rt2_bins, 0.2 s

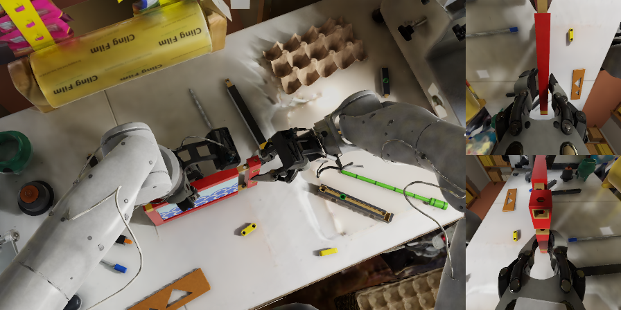R 439 -141 79, 2 96 -29, 100 -2 0, 19. L 437 -14 151, 0 -26 -97, -100 1 0, 19. Camera 200 2 1063, 28 -12 -95, -39 -92 0

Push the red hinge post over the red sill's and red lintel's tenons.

0 127 124 128 126 128 129 247 129 129 128 129 128 129 245
